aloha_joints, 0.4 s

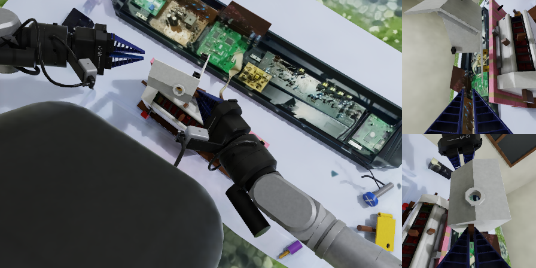R joints -51 -57 86 -117 49 17 -39, 326 51 273, 35 87 -34, 70 -1 71, 8. L joints 6 65 -24 -95 -21 -38 88, 340 223 242, 50 -80 -33, -60 -5 -79, 15. Camera 145 -71 989, 15 10 -98, 54 -84 0
[0.102, 1.140, -0.410, -1.659, -0.367, -0.662, 1.545, 0.15, -0.887, -0.991, 1.494, -2.050, 0.847, 0.290, -0.676, 0.08]

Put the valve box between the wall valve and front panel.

[0.071, 1.028, -0.538, -1.607, -0.389, -0.698, 1.529, 0.15, -0.626, -1.308, 1.325, -2.239, 0.862, -0.031, -0.498, 0.00]
